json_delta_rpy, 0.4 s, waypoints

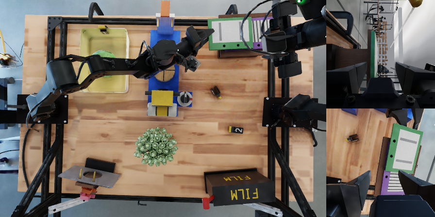R 186 -288 230, 17 21 -96, 95 23 22, 47. L 256 -145 143, 50 -87 -1, 1 0 100, 49. Camera -14 -5 737, 3 2 -100, 2 -100 -2

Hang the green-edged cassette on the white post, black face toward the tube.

{"left": {"position": {"x": 9.1, "y": -16.1, "z": -4.6}, "rotation": {"roll": 0.4, "pitch": -0.3, "yaw": 0.0}, "grip": 0.55}}
